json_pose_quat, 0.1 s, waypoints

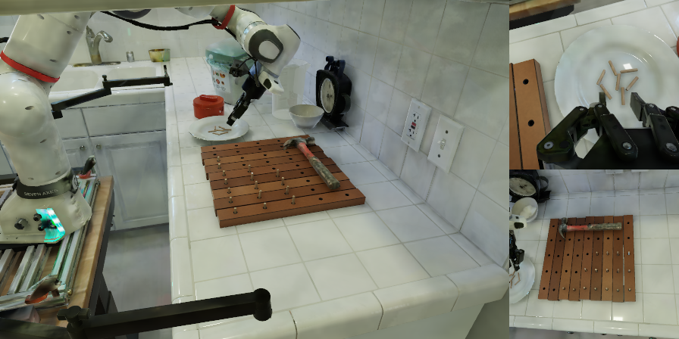R 505 260 54, -57 10 -81, 25 97 -6, 39. Camera 344 -796 500, 19 83 -52, 97 -23 0
{"arm": {"position": [0.505, 0.260, 0.054], "rotation": [0.305, -0.128, -0.944, -0.011], "gripper": 0.039}}

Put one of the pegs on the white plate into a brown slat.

{"arm": {"position": [0.521, 0.272, 0.054], "rotation": [0.325, -0.107, -0.939, -0.035]}}
